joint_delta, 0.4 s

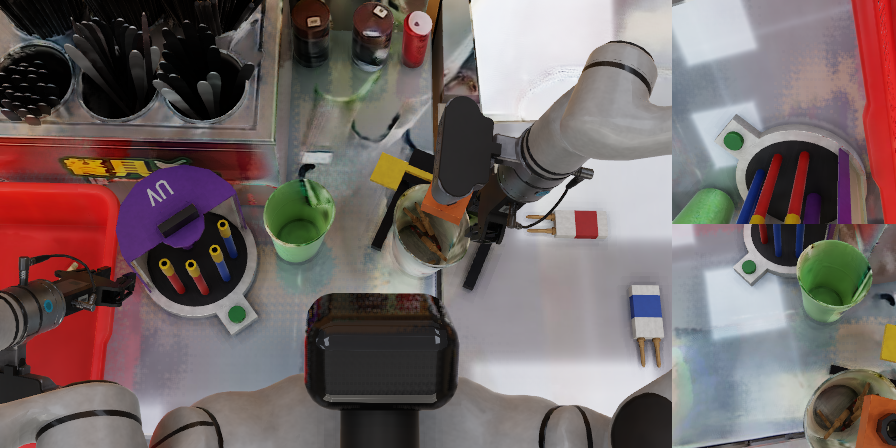R joints 84 44 -146 -107 -62 -69 162, 275 -125 261, 3 18 -98, 98 -17 0, 25. L joints 19 -22 123 128 -127 -9 -151, 231 306 174, 44 -32 -84, 29 94 -21, 28. Camera -62 38 1220, 33 0 -95, -1 -100 0

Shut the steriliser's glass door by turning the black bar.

R500500500500500500500501 L129531538398540179305502
